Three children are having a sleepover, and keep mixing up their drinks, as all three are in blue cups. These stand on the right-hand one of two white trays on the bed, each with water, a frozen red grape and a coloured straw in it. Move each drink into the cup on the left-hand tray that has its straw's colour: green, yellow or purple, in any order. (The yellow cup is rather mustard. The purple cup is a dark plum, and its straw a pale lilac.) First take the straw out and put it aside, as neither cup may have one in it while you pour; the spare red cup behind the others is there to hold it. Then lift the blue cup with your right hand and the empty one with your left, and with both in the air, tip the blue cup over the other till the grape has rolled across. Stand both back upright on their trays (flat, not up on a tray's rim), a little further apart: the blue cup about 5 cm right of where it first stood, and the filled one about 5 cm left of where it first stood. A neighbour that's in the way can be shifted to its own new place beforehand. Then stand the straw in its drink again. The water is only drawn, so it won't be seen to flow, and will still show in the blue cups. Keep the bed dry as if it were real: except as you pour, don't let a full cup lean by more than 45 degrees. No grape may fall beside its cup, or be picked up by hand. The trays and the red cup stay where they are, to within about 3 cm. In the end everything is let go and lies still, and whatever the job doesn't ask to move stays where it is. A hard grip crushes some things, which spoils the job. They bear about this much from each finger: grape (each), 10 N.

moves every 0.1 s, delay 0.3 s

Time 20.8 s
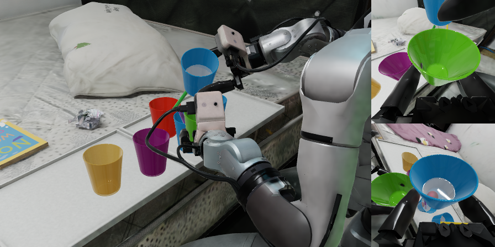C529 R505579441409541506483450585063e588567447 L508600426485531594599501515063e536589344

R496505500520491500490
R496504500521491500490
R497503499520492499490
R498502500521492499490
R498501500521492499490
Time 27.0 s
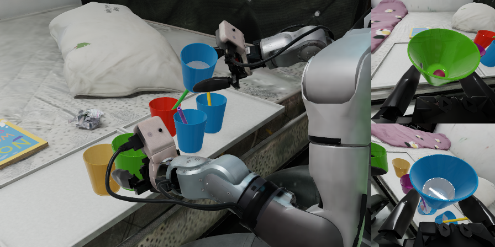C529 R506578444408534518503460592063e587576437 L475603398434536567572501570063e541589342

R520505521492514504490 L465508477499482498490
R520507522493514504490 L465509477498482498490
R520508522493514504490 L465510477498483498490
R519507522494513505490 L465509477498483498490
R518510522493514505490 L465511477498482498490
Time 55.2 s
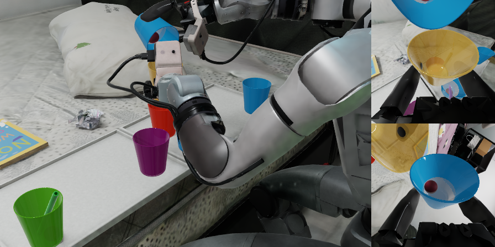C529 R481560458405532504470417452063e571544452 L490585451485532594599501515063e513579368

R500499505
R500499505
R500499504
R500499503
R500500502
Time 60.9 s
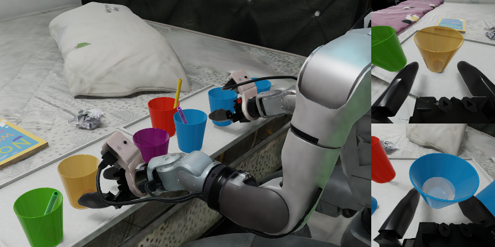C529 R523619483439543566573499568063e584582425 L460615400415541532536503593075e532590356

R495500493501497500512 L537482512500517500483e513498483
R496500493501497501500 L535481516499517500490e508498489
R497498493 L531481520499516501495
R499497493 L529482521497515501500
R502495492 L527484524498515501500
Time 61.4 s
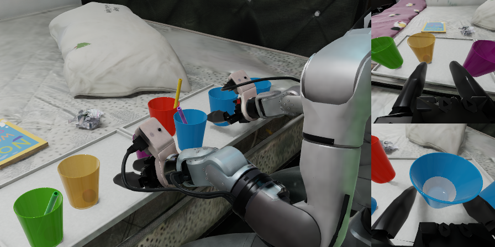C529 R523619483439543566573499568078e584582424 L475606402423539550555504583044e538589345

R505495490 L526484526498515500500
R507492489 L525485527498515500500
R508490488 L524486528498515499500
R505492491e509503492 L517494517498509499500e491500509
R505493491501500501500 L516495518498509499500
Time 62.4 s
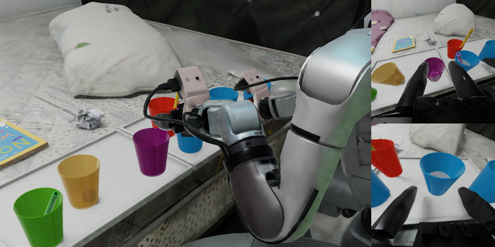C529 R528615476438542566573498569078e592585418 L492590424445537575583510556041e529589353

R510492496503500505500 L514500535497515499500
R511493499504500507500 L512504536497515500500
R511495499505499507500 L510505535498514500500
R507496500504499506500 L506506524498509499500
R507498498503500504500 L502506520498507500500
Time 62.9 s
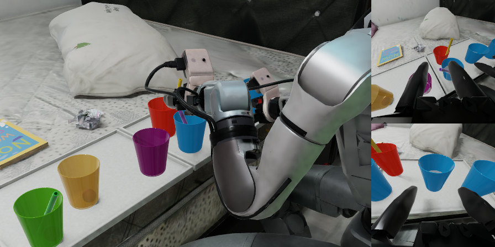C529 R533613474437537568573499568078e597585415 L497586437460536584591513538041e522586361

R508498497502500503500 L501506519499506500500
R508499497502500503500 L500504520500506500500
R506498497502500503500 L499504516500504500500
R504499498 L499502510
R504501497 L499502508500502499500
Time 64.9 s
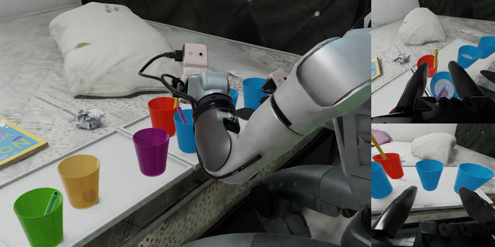C529 R539611473434525571573501568078e603585411 L499590456478538590597515517041e516580373

hold
L498503506
L496506511499501501500
L493511519499501502493
L494514523499501501493
L493513519499500501493
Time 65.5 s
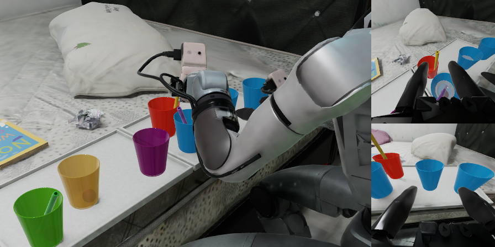C529 R539611473434525571573501568078e603585411 L498590457478538590597515518041e516580374

L496510513
L498506506499500501468
L499503502499500501469
L501501501500500501484
L501500501500500500494
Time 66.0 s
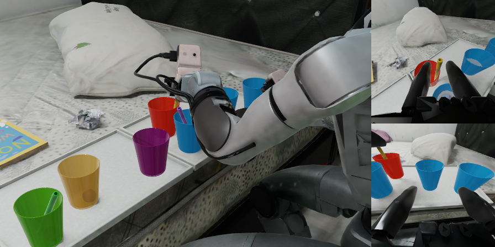C529 R539611473434525571573501568078e603585411 L496594465479538590597515517024e517577381

L501500500500500500494
L501500500500500500494
R499499498501499500500 L501493499501498500494
R497498497 L501488498502496500494
R494496493501497498500 L502476497504492499494
R491494490502496496500 L502469495505489498494
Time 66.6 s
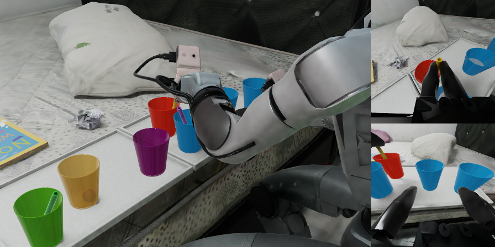C529 R539611473434525571573501568078e603585411 L496594465478538590597516517008e517577381

R489493486503493494488 L503464494506489498494
R488492484504492492488 L501463492506489499494
R487492483504491492484 L496467487506489499494
R487492483504491492490 L492469483506489499494
R488492484504491492486 L486476477506489498494
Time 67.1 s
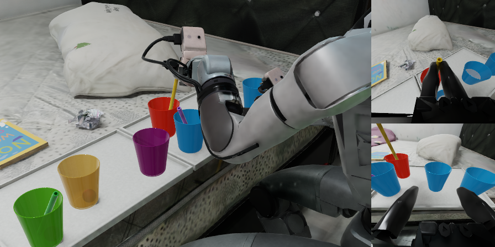C529 R535608469430526566568497573070e603585411 L496581464465531588594515531007e518578382

R488491483504491492491 L481485472506489498494
R487491483505490492487 L480492469506489498494
R487491483505490492491 L478494468506488498494
R487491483505490492500 L479496468506489498494
R487491483505490492500 L479497468506489499494
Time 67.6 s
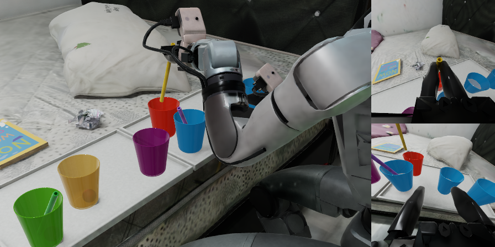C529 R530604461425531558557486581047e604585412 L491570456451523584587510548007e520579381

R487492484506490492500 L479498467505489499494
R488492484506490492500 L481498467506489499494
R488493484506491492500 L481499466506489499494
R488493484505491493500 L482500466506489499494
R488493485506490493500 L482500466505489499494
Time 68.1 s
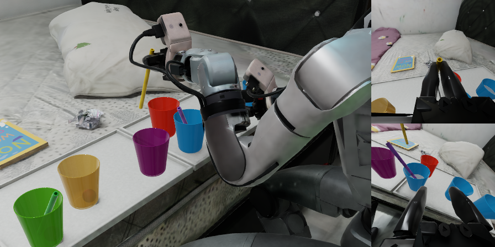C529 R524600454420535548541475588040e602585416 L481568441437518575577503564007e521584374

R489493485506490493500 L483500466505489499494
R488493485506491493500 L483501465505489499494
R488493485506491493500 L484502465505489500494
R488494486506491493500 L484502464505489500494
R488494487506491493500 L484502465505490500494
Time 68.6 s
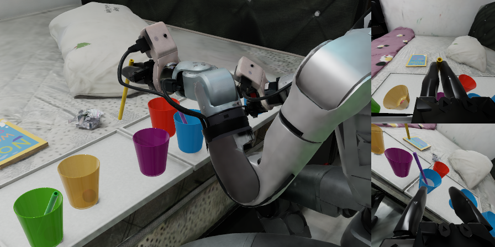C529 R518597446416540537523464590040e598584421 L473568426424513564564496577008e524587367

R487497489506491494500 L483502464505490500494
R486498491506491494500 L485503467505491500494
R490500496505495496500 L491502478503494500494
R492503500504497496500 L493502481502495500494
R492503503503498497500 L494504483502496500494
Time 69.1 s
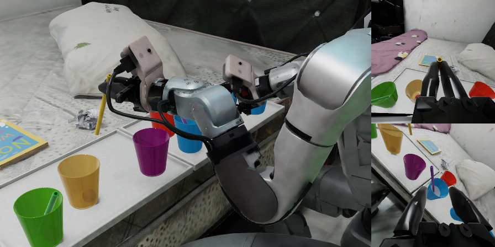C529 R511593439414544527505456590040e591583426 L465569410414509550550490586008e527589361

R490502503503497498500 L493505482502496500494
R492502503503498498500 L494504485502496500494
R495501503 L497505491
R496500504 L498505493
R497500504 L498506494499500499494
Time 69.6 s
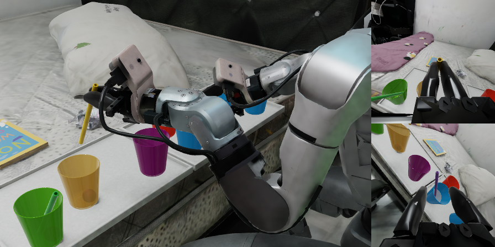C529 R507594437415547523497452588040e587581429 L461569401410506543542486590008e530590358

R496500504 L498506493499499499494
R495499504501500500500 L498506493
R495499504 L498506493500499499494
R496499504 L498506494
R497499505 L499505496
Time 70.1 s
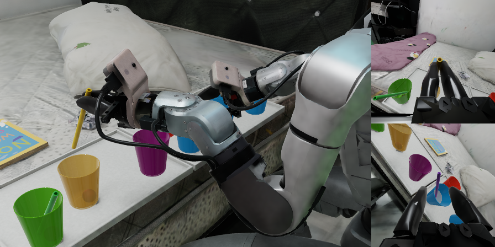C529 R506595437415548522495451587040e586581429 L459570398408505540538485591008e530590357

R498498504 L500506499
R498498504 L501505500
R498498504 L502505501
R498498504 L502504501
R499498504 L502504501
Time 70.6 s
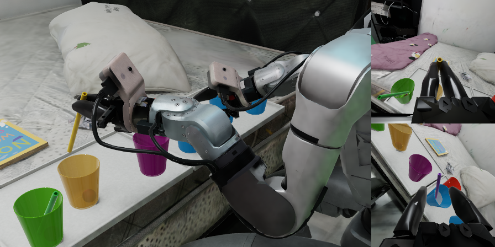C529 R505595437415548522494451587040e585581430 L458570395408505538537484591008e531590356

R500498504 L502503501
R500498503 L501502501
R500499502
hold
hold
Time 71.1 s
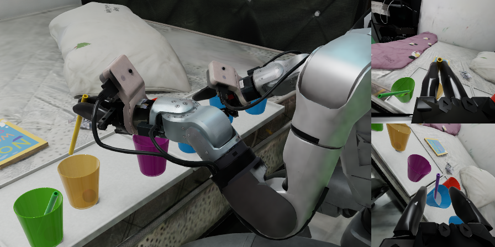C529 R505595437415548522495451587040e585580430 L458571395408506539537484591008e531590355

hold
R494503502 L501507500
R488505503 L501514500
R481510505499500500493 L501525500
R477513505499500500493 L500532500
R481512505499500500493 L500536500
R487509504 L500535500
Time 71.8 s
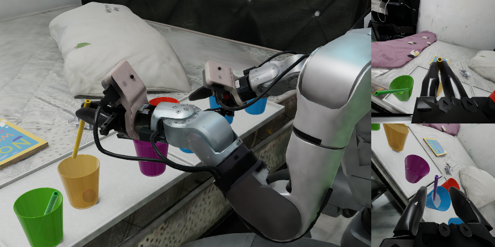C529 R502596439415547523495450586039e583580430 L459575396409506540539484591008e533590354

R494505502499500500468 L500531500
R497502499499500500470 L500527500
R499500498500500500484 L500518500
R499499499500500500494 L501512500
R499499499500500500494 L501506500499500501530
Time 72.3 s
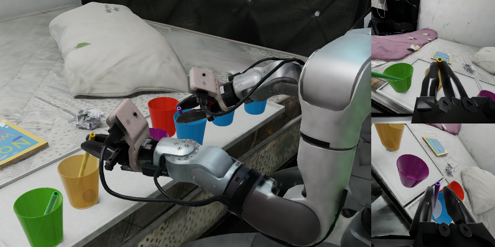C529 R496600440415548522495451587012e578579429 L459590396408507539538483591008e539592354

R499500499500500500494 L501503500499500501530
L501501500499500501521
hold
hold
hold
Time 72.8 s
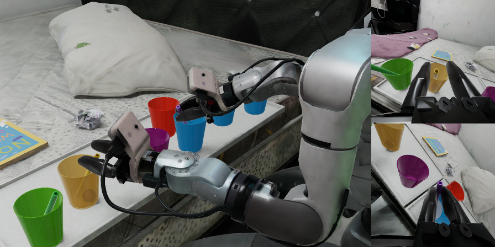C529 R496599440415548523495451587007e578579429 L459593396408506539538484591034e540592354

hold
R501495499500500501494
R501490499499500502494
R502479499499501504494 L507499498500501499500
R504473500498502505494 L513498495499502499500
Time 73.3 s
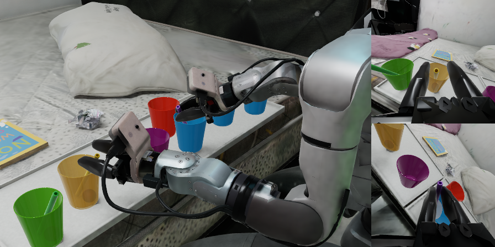C529 R496599440415548523496451587007e578579429 L459594396408505539538485591036e540592354

R505468501498502506494 L524499494497506497500
R505466502498502506494 L532501495496509496500
R504466502498502506494 L535508503495512495516
R504466502497503506494 L533512511495513495516
R503469505497503506494 L530515519494514494526
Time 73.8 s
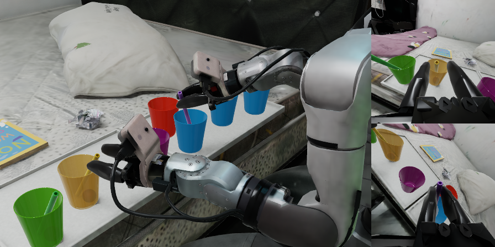C529 R496590439412542523500452588007e578578430 L465595393410509542541488590036e544592350

R502470506497503507494 L529516523492514494518
R497477513496504509494 L527516526491514495519
R493483519496504510494 L527517527491514495511
R488488525496504512494 L526517528490514495506
R488492528496505512494 L524515528491514496500
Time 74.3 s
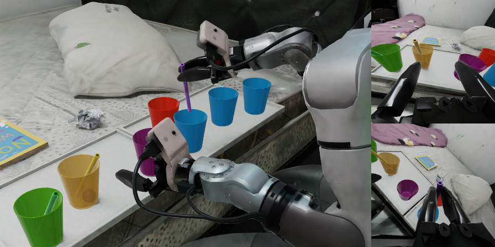C529 R497576441409534525508456589007e576577431 L479601399421521558557492582070e549590344

R491496521496503509494 L516510520494509497500
R492498517497502508494 L511510517494508498500
R493498516498502507494 L508510517494507498500
R493499516498502507494 L507510517494507498500
R494499514498502506494 L507510514495506498500
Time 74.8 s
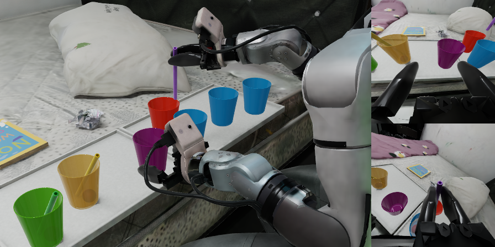C529 R492571449406521528519463591007e575577430 L488606410434533568571497570078e546590345

R496498509498501504494 L505507508497504498500
R497498507 L501506506498502499500
R497499506499500502494 L498505506498502499500
R496500505 L497505507
R497500505500500502494 L497505507498502499500
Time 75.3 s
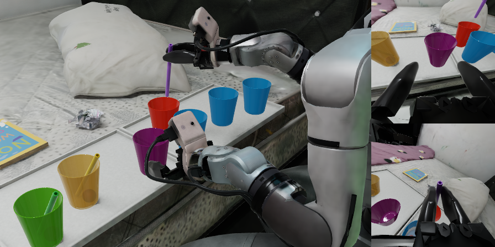C529 R490571455406515530524467591007e575577430 L491609416441539571577500564078e543591347

R497499505 L497505507
R497500505500500502494 L497504507499502499500
R498499504 L498503504
R499499502 L499501502
R499498501
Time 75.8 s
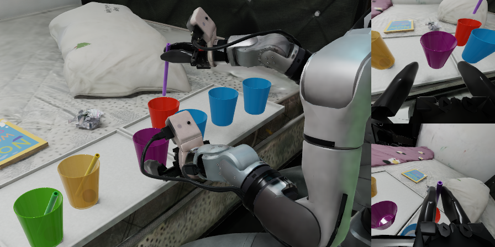C529 R488571457405513530525468592007e574576431 L490611419444541572579500562078e541591350

R500498500
R500498500
R500498500
hold
hold
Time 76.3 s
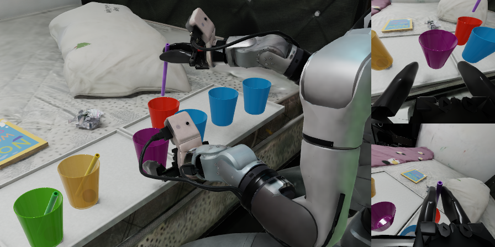C529 R488572458405512530525469592007e574576431 L489612420444541572579500561078e540591350

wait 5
R500506501498500500494
R500513501496500499494
R500526502494501498494
R501537502494501498494
R501541503495501498494
R500540501496500499494
R500535500
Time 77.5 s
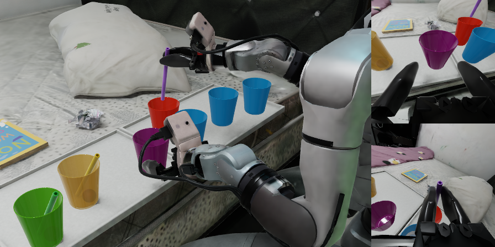C529 R488576458406514530525472593007e574576430 L489612420444541572579500561078e540591350

R500532499
R501523499
R501517499
R500508498500500500530
R500505498500500499530
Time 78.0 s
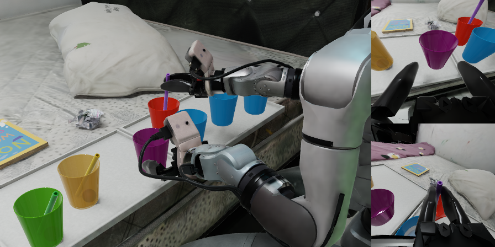C529 R488590459406516530525476594007e574577429 L489612420444541572579500561078e540591350

R500502498500500499521
R500502498
R499502498
R500503498
R500503499
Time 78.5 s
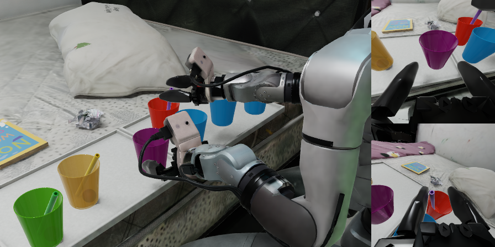C529 R488593459406516530526476594036e574578428 L489612420444541572579500561078e540591350

R507500496499500499500
R514498494498499498500
R524494489496498498500
R530492487495498498500
R533498483493498497518
R532503481492497496518
